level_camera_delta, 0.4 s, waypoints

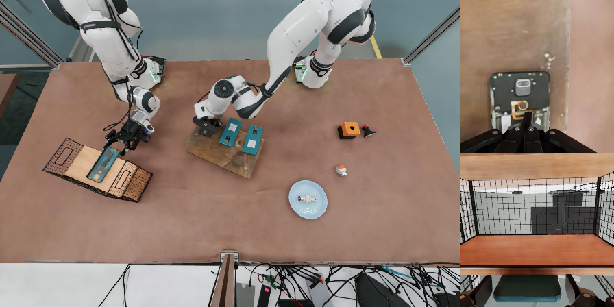R -559 776 298, -37 -12 -92, 93 0 -37, 88. L -134 856 487, -30 94 14, -85 -33 41, 0. Camera 934, -2 94 35, 100 2 0

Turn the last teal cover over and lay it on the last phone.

R500500499499500500460 L503505500500500499499
